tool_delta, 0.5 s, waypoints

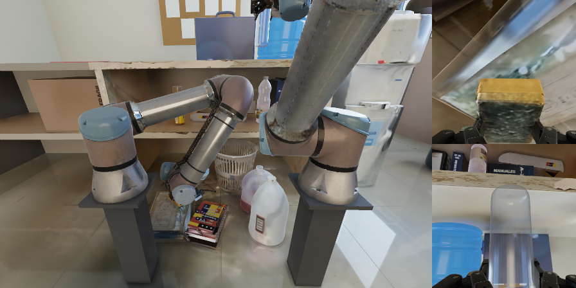R 187 -185 859, -7 31 95, -100 0 -7, 53. L -215 636 811, -48 77 43, -67 0 -74, 59. Camera 333, 0 38 92, 100 1 0

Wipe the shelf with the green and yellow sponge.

R500500500500500500460 L501486463504501506460
